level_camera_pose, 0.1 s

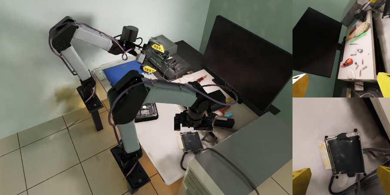R 187 690 460, 9 98 17, 99 -8 -9, 94. L 52 572 778, 87 19 -45, -39 83 -40, 94. Camera 787, -1 73 68, 100 1 0
R547673365509598517599492491094 L513643445587519455461583460094

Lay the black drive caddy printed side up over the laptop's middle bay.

R548677362512597522599486509094 L506641433579505438482597486094
